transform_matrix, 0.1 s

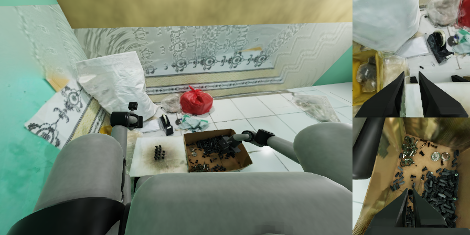R 369 -214 106, -19 45 -87, 92 39 0, 11. L 515 285 218, 62 2 -79, 2 -100 -1, 30. Base. Camera 65 59 732, 69 -1 -72, -1 -100 0
right matrix: -0.339 0.922 -0.188 0.369 0.806 0.387 0.448 -0.214 0.486 0.000 -0.874 0.106; gripper: 0.011
left matrix: 0.787 0.019 0.616 0.515 0.008 -1.000 0.019 0.285 0.616 -0.010 -0.787 0.218; gripper: 0.030
base: 0.000 0.000 0.000

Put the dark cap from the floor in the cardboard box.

right matrix: -0.424 0.871 -0.250 0.355 0.760 0.492 0.425 -0.226 0.493 -0.010 -0.870 0.072; gripper: 0.000
left matrix: 0.788 0.019 0.616 0.515 0.008 -1.000 0.021 0.285 0.616 -0.011 -0.788 0.218; gripper: 0.029
